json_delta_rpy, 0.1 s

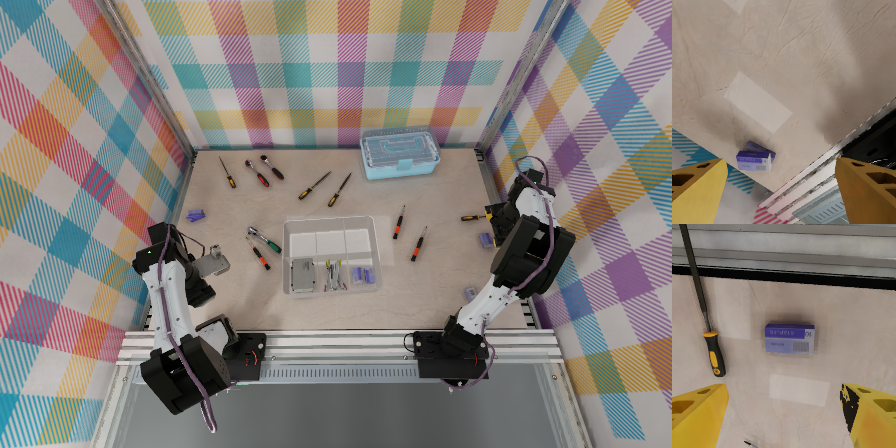R 322 -481 87, 14 -7 -99, -99 -8 -14, 73. L 138 378 128, 12 8 -99, -78 -61 -14, 70. Camera -162 6 950, 51 0 -86, 0 -100 -1

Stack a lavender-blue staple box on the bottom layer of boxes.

{"right": {"grip": 0.79}, "left": {"position": {"x": -4.5, "y": 25.8, "z": -8.1}, "rotation": {"roll": 0.8, "pitch": 0.2, "yaw": 3.0}, "grip": 0.77}}
